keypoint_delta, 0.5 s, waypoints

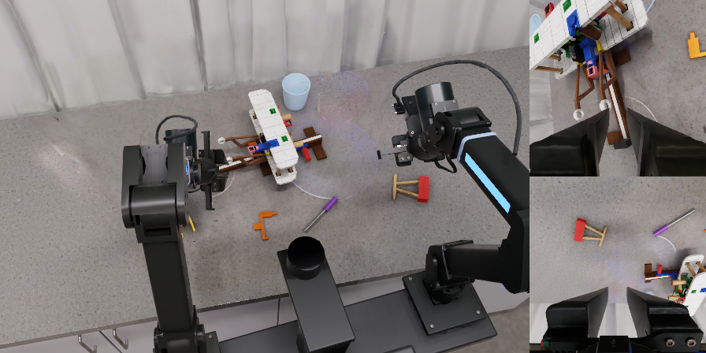R 294 891 600, -7 91 41, -98 0 -18, 24. L -90 1018 644, 41 74 53, 2 57 -82, 18. Camera 1146, 0 85 52, 100 0 0

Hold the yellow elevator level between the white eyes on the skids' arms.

R500500500496500499505500501 L483497468390529484438550465
